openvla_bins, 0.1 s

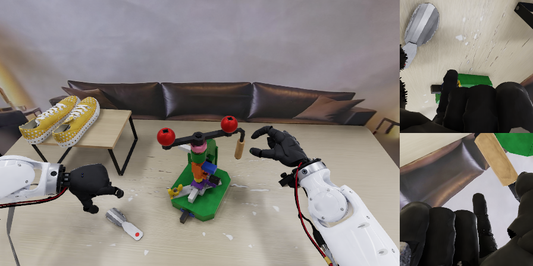R 164 35 645, -95 -4 30, -25 67 -70, 41, tips -51 -118 198, -29 -167 200, -42 -128 96, -29 -131 86, -8 -124 83. L -285 201 660, 17 84 52, 79 -43 43, 55, tips -33 116 205, -20 181 192, -28 134 93, -16 135 89, 2 128 78. Camera 686, -1 -73 -69

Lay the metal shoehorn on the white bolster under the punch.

128 128 128 128 128 128 119 128 128 128 128 128 128 128 128 128 128 128 128 128 128 128 127 130 129 128 128 128 154 128 128 128 128 128 128 128 128 128 128 128 128 128 128 128
